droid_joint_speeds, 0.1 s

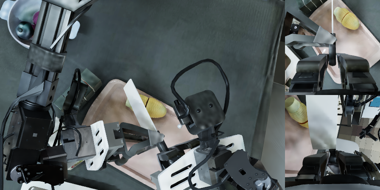R joints -8 45 -15 55 107 134, -119 -48 96, -84 -43 -33, -26 -22 94, 14. L joints -27 40 -28 33 85 -68, -141 -30 95, 52 -19 -83, -73 -60 -32, 12. Camera -107 23 717, 4 -22 -97, -97 -24 1

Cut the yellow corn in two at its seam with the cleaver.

[-0.01, -0.01, 0.01, 0.01, -0.01, 0.00, 1.00, 0.00, -0.01, 0.01, 0.01, -0.02, -0.02, 1.00]
